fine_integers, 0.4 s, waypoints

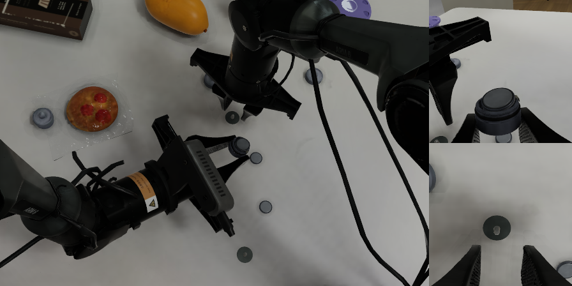R 341 -115 47, -1 -1 -100, -51 -86 1, 26. L 248 -98 95, 52 -81 -27, -85 -52 -7, 26. Camera 3 -6 708, 39 -10 -92, -1 -99 10
34137,-11474,4715,30207,-8205,-78,2581,24755,-9794,9474,18434,-10965,14505,2553

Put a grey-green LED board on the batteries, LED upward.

34560,-11257,1658,30312,-8292,-19,2502,24715,-9864,9690,18378,-10964,14487,596
